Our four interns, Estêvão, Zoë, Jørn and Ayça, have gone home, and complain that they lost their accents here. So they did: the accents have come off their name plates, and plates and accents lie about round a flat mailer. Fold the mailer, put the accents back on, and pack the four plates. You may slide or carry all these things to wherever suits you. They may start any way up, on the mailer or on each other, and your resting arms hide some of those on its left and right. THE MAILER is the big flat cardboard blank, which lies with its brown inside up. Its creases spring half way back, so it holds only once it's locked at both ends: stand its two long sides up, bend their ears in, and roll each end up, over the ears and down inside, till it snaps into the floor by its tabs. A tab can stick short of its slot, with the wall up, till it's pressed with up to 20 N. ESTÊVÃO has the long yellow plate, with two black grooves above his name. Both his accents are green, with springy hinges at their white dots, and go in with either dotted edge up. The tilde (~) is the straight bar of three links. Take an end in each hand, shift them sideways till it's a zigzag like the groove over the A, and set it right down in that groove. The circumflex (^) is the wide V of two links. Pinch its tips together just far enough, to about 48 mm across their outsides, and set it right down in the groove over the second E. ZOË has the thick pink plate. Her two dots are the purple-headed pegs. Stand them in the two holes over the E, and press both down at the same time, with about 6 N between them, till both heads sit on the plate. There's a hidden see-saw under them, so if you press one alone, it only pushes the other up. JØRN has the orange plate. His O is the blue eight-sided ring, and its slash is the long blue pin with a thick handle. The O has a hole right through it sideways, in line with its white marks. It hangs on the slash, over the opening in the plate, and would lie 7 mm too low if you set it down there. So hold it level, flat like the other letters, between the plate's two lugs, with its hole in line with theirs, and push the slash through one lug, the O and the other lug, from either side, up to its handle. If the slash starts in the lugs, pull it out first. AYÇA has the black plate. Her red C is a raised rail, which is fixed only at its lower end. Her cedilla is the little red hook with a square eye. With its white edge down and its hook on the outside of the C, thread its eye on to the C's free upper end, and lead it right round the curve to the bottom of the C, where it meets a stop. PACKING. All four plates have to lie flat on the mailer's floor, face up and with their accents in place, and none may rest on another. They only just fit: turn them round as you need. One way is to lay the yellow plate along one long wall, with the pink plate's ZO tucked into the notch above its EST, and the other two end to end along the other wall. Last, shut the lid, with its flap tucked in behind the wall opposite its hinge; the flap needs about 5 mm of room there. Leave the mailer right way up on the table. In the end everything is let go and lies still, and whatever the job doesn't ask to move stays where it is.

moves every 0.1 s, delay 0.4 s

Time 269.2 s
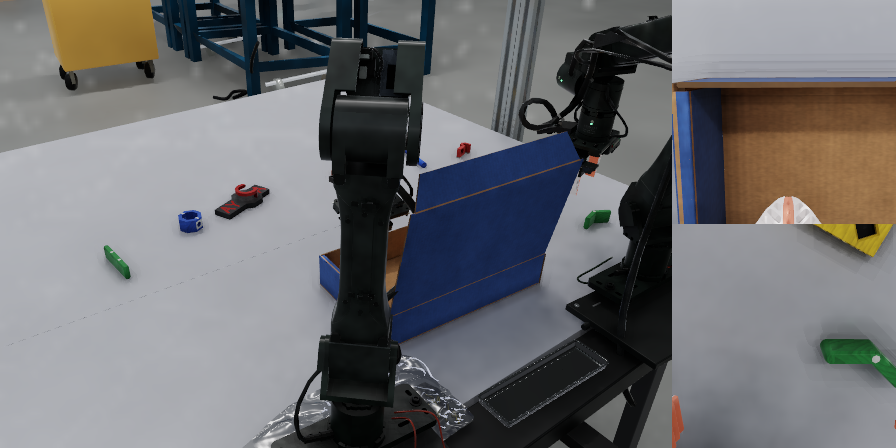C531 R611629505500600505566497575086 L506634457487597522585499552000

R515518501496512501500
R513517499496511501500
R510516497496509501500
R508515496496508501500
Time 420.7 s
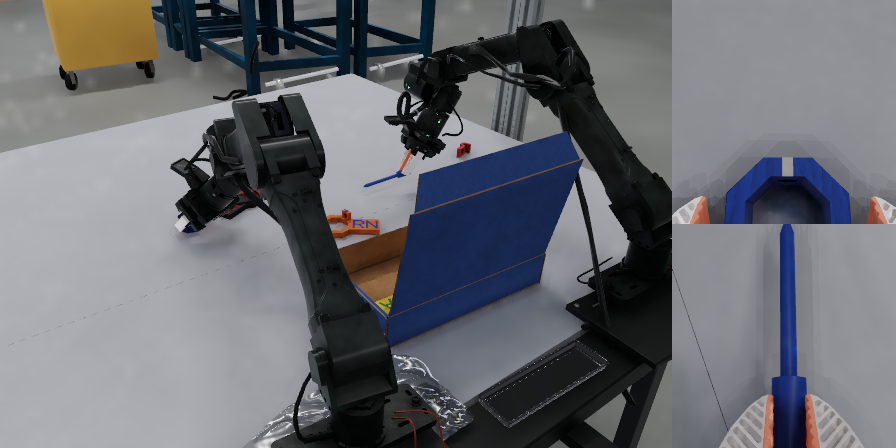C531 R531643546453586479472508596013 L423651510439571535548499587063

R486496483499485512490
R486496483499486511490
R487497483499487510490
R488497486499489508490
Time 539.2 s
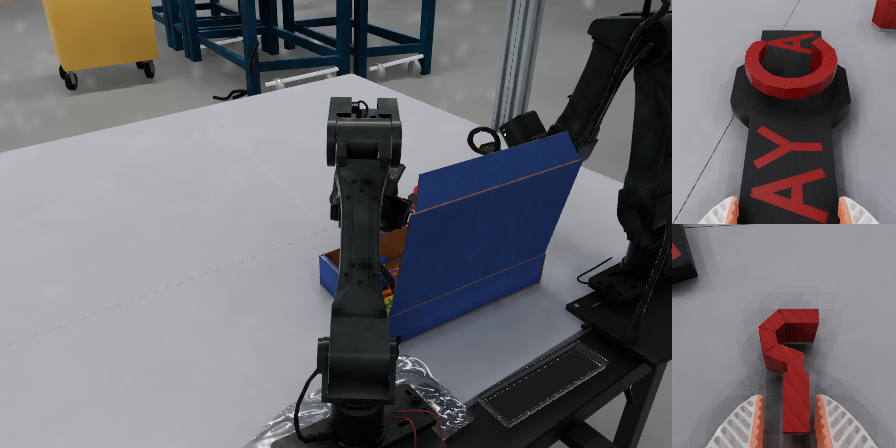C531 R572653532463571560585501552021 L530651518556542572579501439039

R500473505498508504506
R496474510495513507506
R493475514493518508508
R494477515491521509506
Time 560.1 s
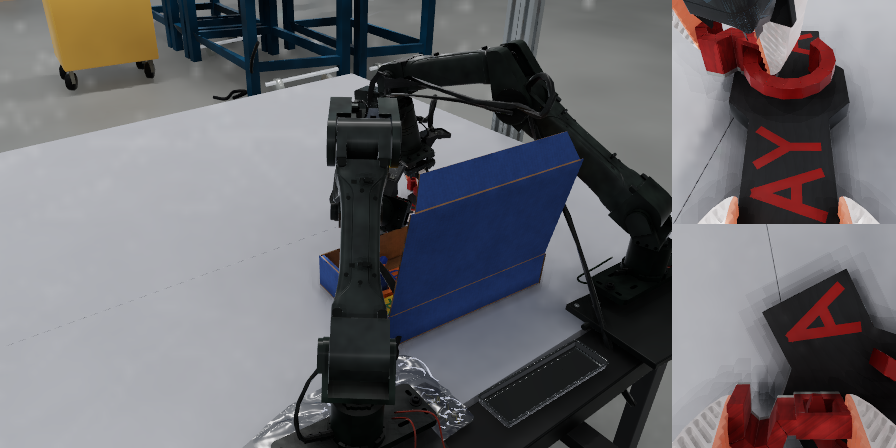C531 R538648540526596513543501410044 L530651518555542572579501439039

R492500483496471502500
R493501482496470501500
R494500481495470501500
R495500480495470501500
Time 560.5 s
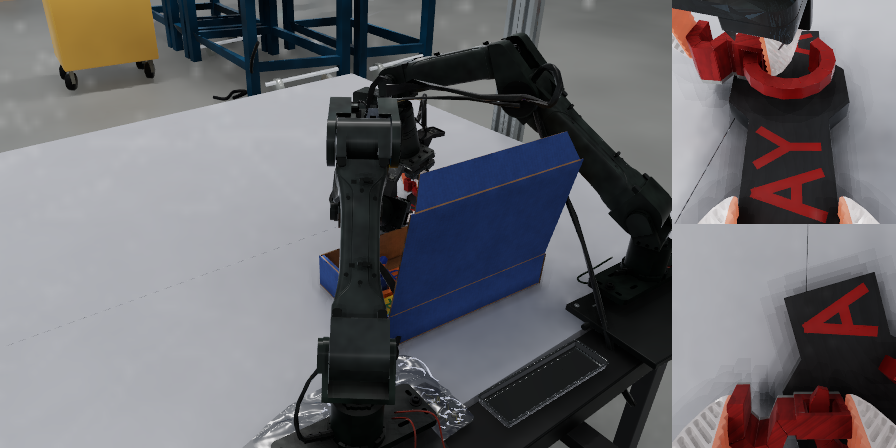C531 R537648540523595522562503421044 L530651518555542572579500439039

R496501479495469501500
R497500479494469501500
R499501479494469501500
R500500480494469501500
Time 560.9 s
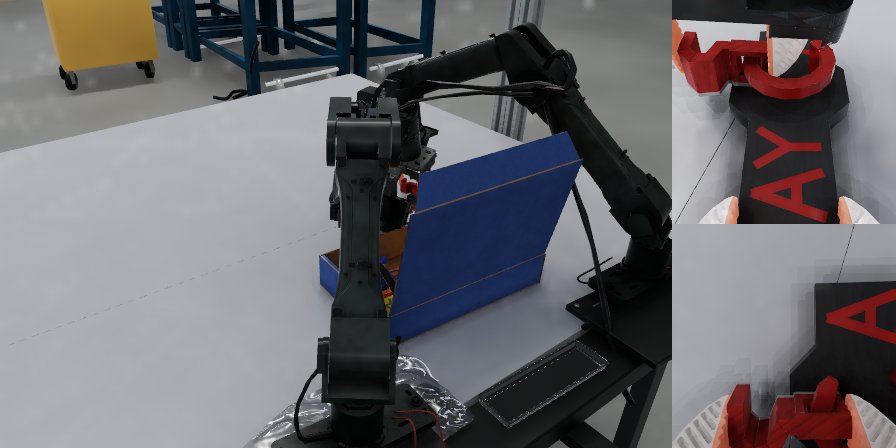C531 R535648538515594530581505442044 L530651518555542572579500439039

R501500480494469501500
R502500480494469500500
R503501481494469500500
R504501481494469500500
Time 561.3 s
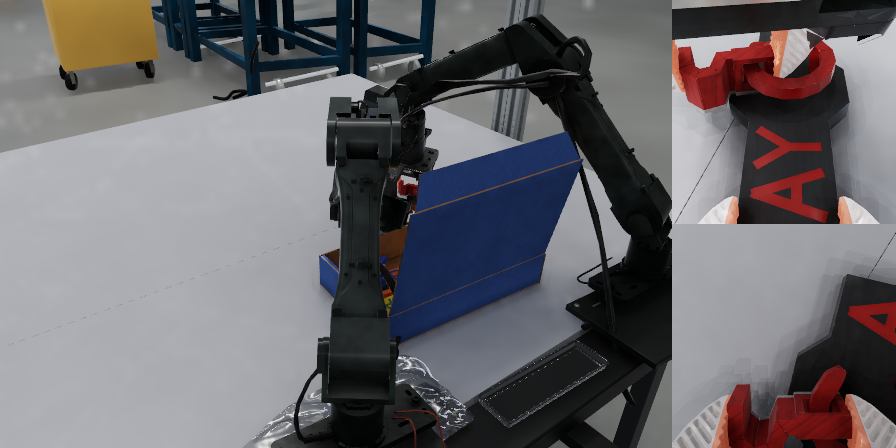C531 R534648537507594533592506462044 L530651518555542572579500439039

R505500481494469500500
R506500481494469500500
R506500482494469500500
R507500483494469500500 L498500502
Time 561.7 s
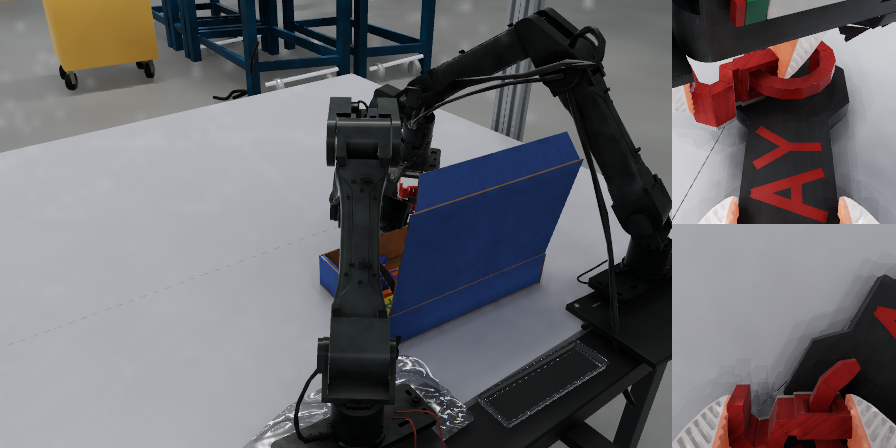C531 R534648534498594534599505491044 L530651518556542572579500438039

R507500484494469500500 L497500502
R508500485494469500500 L496499502
R509500486494469501500 L496499502
R510500486495469501500 L495499503
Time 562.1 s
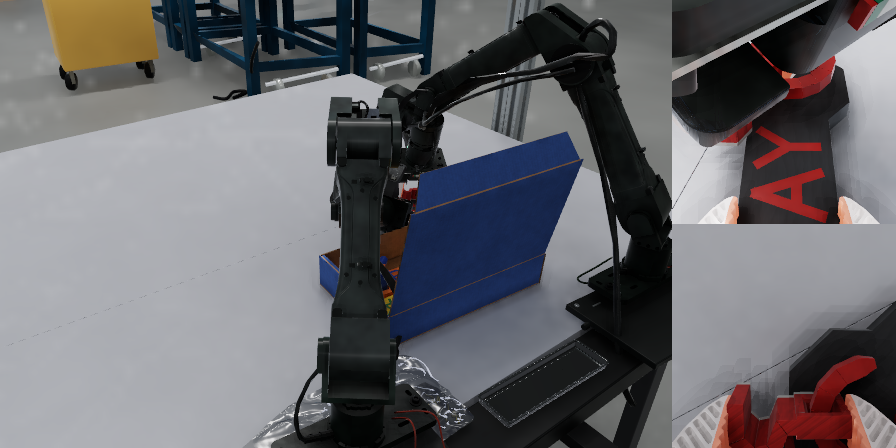C531 R535648532491595531598503518044 L531651518557542571578500437039

R510500486495469501500 L495500503
R511500487495469500500 L495499503
R511500488496473501500 L495499503
R510499490496477501500 L495499503
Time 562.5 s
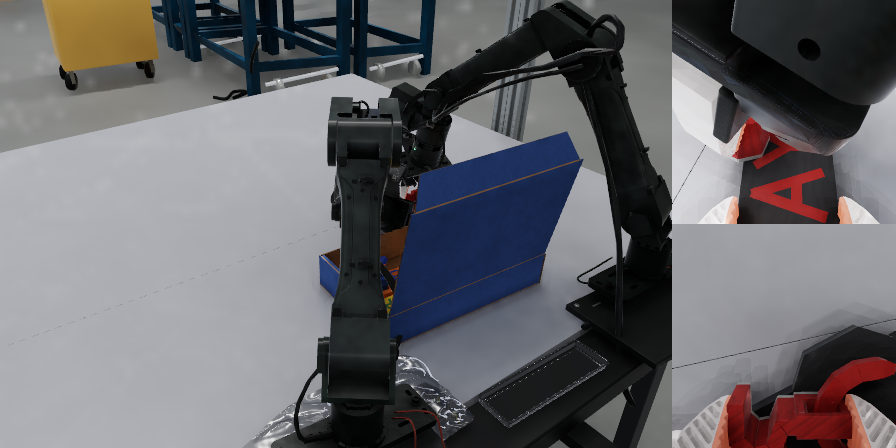C531 R536648530484595526590502544044 L531651518557541571578500437039

R510500492497484501500 L495499503
R508500493497489501500 L495499503
R508500493497493501500 L495499503
R508499494496495501500 L497499502
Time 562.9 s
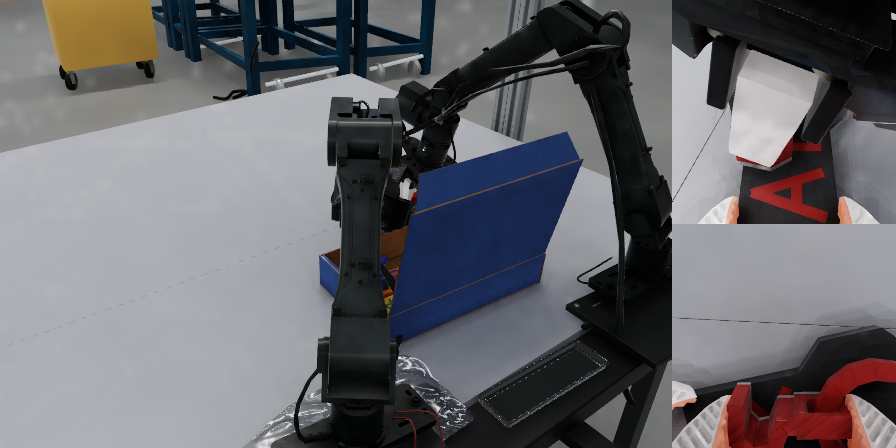C531 R537648528480596521577503563044 L531651518557541571578500437039

R508499494496497502500 L498499502
R508499494496497502500 L498499502
R508500494496497502500 L498499502
R508499494496497502500 L498499502
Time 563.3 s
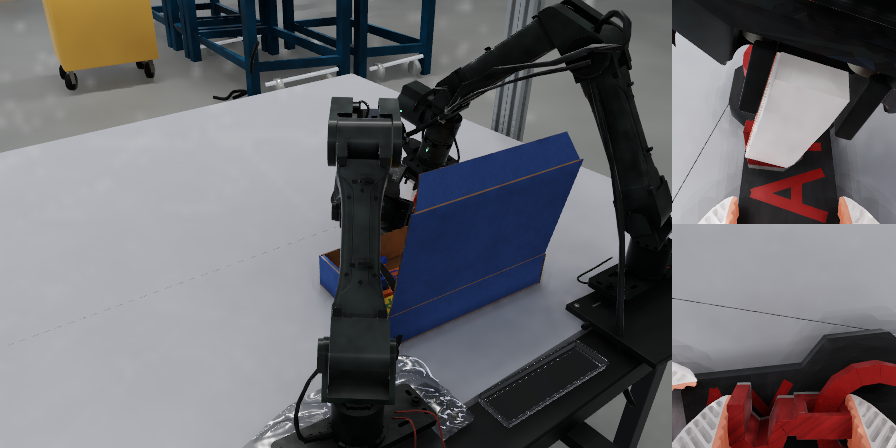C531 R537648528479596519571502570044 L531651518557542571578500437039

R508499494496498502500 L498500502
R508500494496498501500 L498499501
R508499494496498501500 L498499502
R508499494496498502500 L498499502
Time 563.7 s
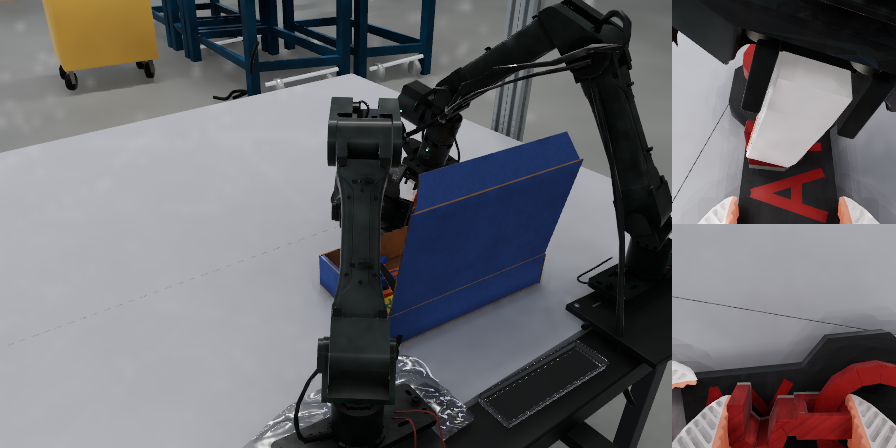C531 R537648528478596519571502571044 L531651518557542571578500437039

R507499494497498502500 L498499502
R508500494496498501500 L498499502
R508500493496501501500 L498499501
R507499492496504502500 L498499501
R508499493497508502500 L498499502
R510500494497513502500 L498499501
R513500495497504501500 L498499502
R516500494497493500500 L498499501
R517500493498483499500 L499499501
R516500491497476499500 L498499502
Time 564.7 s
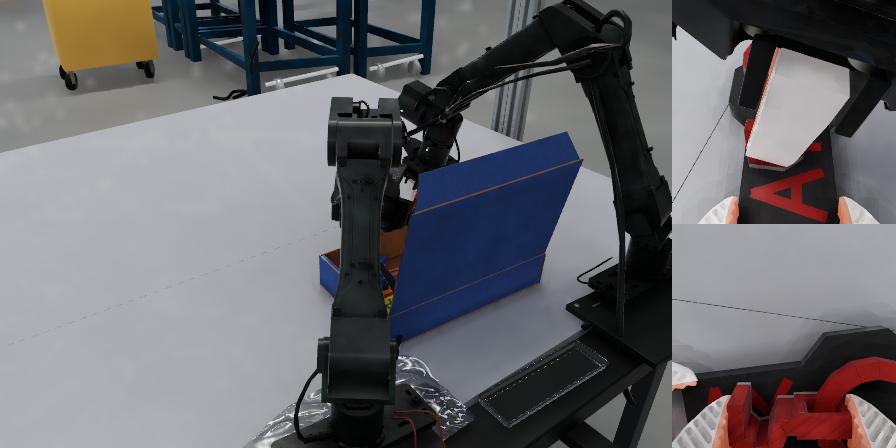C531 R537648528478596519574504567044 L531651518557542571578500437039

R517500492497473500500 L497499502
R517499493498472500500 L497499502
R518500494498471500500 L497499502
R519500495499470500500 L497499502
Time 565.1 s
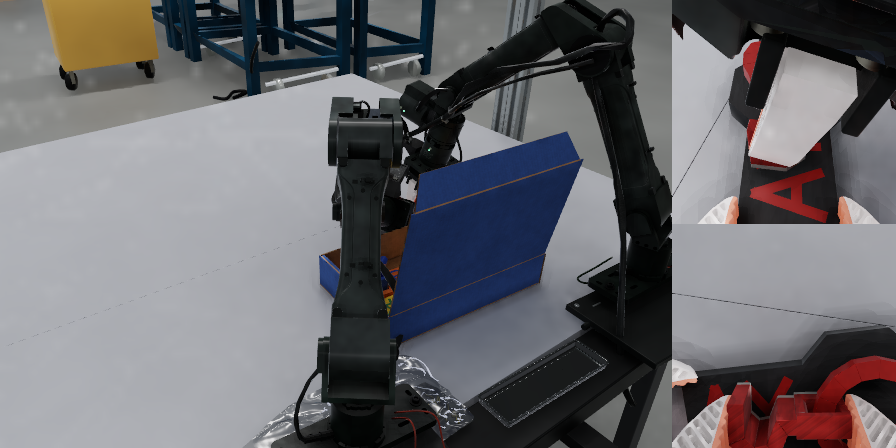C531 R538648527477596518570503571044 L532651518557542571578500437039

R519500497499470500500 L497499502
R519500498499471499500 L497499502
R519500500500471499500 L497499502
R517500503500471500500 L497499502
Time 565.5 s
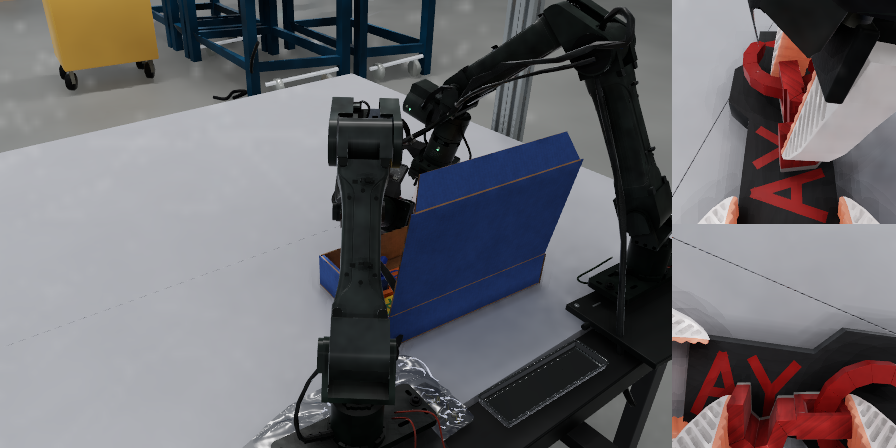C531 R539648526473596510550505587044 L532651518557542571578500437039

R516501504500471500500 L496499502
R515501505501471500500 L496500501
R515501506502471501500 L497500501
R515502507502471501500 L497500501
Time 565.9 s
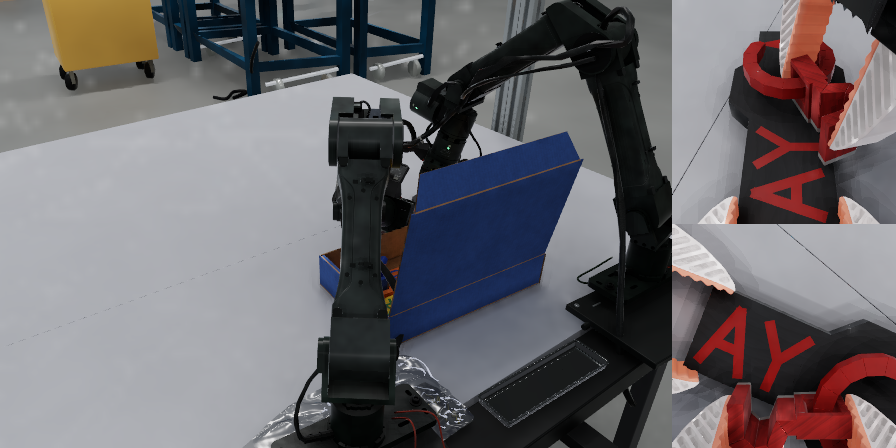C531 R542648525472596502523505597044 L532651518557541571578500437039

R515502508502471501500 L497500500
R515502509502472501500 L497500500
R515502510502472501500 L498500500
R515502511503472501500
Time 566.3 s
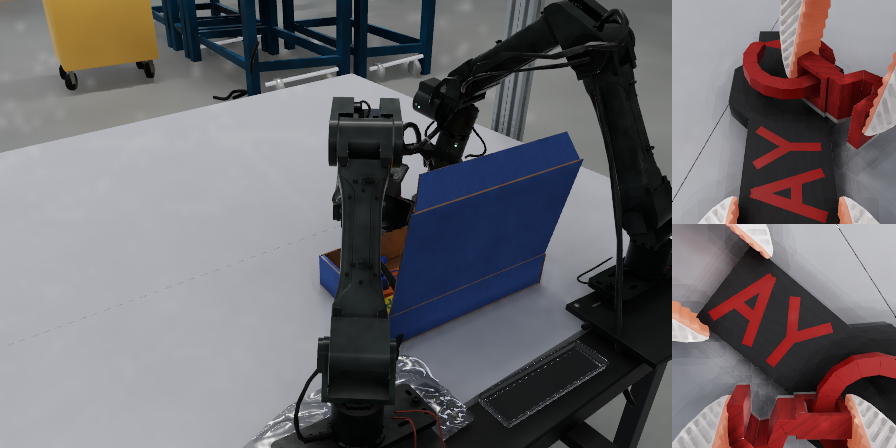C531 R544648525474596493492505600044 L532651518557541571578500438039

R514502511503472501500
R514502510503471502500
R513501511502471502500
R512501511502472502500
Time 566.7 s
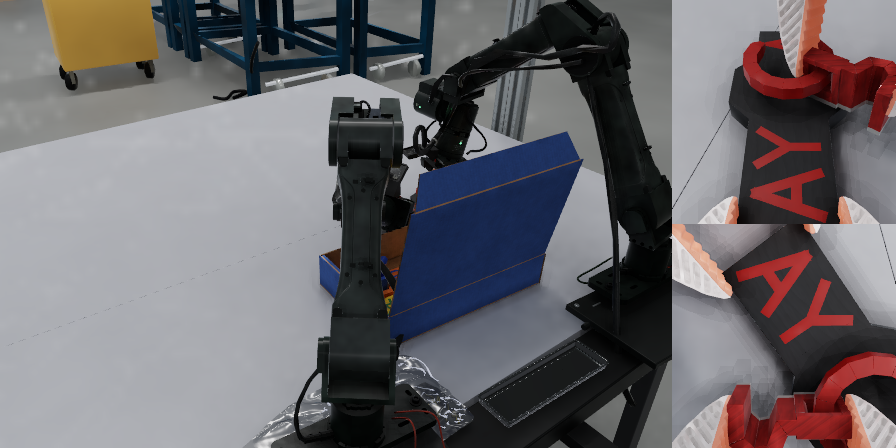C531 R545648526476596487465504594044 L531651518556542572579501438039

R511501511502475502500
R511501511502479502500
R511501510501486501500 L502500498
R511501508501492501500 L503500498
